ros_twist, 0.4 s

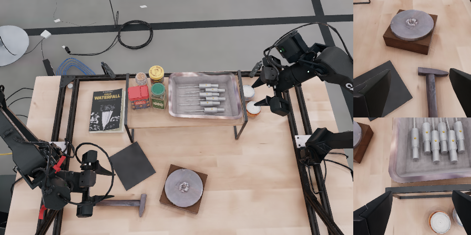R 137 -231 256, 1 58 -82, 100 -2 1, 60. L -116 229 167, 2 -80 -60, -100 -1 -2, 60. Camera -296 31 1046, 42 -1 -91, -3 -100 0

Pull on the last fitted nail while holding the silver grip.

finished: true
